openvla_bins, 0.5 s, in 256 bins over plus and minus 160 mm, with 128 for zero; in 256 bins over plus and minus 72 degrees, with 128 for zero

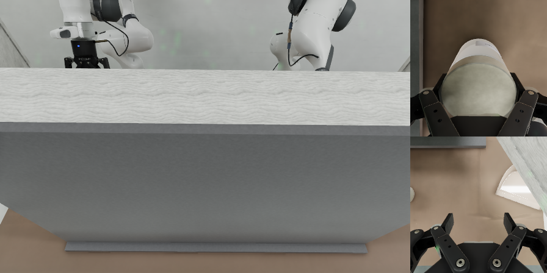R -417 -182 893, -1 91 42, -100 -1 0, 87. L 165 108 902, -1 60 80, -20 -79 58, 78. Camera 879, 1 -60 -80

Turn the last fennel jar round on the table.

128 128 128 128 128 128 255 128 128 128 128 128 128 107
